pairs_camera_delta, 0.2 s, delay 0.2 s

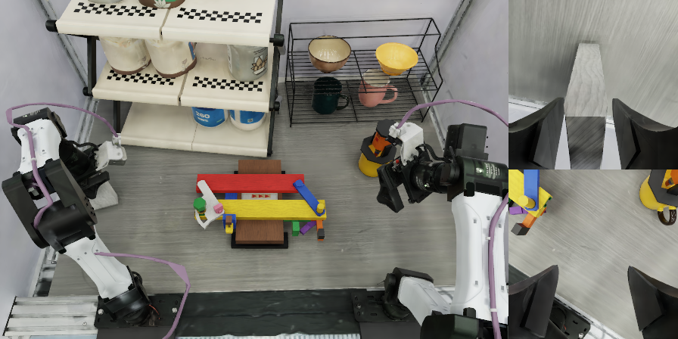R 309 39 830, -38 -6 92, 81 -50 30, 75. L -421 41 979, 31 42 85, 31 80 -51, 51. Camera 953, -1 -53 -85

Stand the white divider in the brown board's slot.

R: position x=+0 y=-1 z=+0 rotation rx=+0.3 ry=+0.0 rz=+0.0 grip=+1 | L: position x=-12 y=+2 z=-1 rotation rx=+0.3 ry=+0.2 rz=+1.2 grip=-1
